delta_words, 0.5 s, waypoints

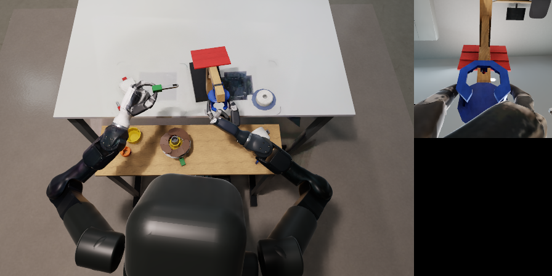R 45 837 475, -15 -20 97, -99 2 -15, 57, tips -1 78 171, 6 150 175, -6 102 117, -26 105 118, -44 107 116. L -159 751 468, 91 -35 21, -28 -15 95, 16, tips -6 85 180, -5 127 183, 9 98 122, 27 101 123, 45 104 119. Camera 1085, 0 93 37, 100 0 0

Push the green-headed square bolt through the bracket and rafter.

R up 1 tipaway 0 close 45t500500500i500500500r500500500 L right 5 down 7 away 1 tipnear 3 tipright 3 close 16t500500500i500500500
